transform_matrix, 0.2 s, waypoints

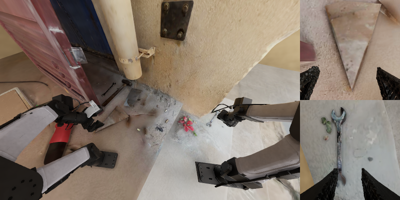R 318 -467 255, 27 -19 -94, -67 -74 -5, 40. L 194 372 377, 31 -24 -92, -62 -78 -1, 94. Camera 24 6 865, 58 10 -81, 10 -99 -5
right matrix: 0.692 -0.667 0.275 0.318 -0.642 -0.743 -0.187 -0.467 0.329 -0.047 -0.943 0.255; gripper: 0.040
left matrix: 0.720 -0.622 0.310 0.194 -0.575 -0.783 -0.237 0.372 0.390 -0.008 -0.921 0.377; gripper: 0.094

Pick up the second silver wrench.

right matrix: 0.739 -0.608 0.289 0.362 -0.610 -0.787 -0.096 -0.467 0.286 -0.106 -0.952 0.239
left matrix: 0.709 -0.632 0.312 0.192 -0.569 -0.774 -0.276 0.365 0.416 0.018 -0.909 0.378
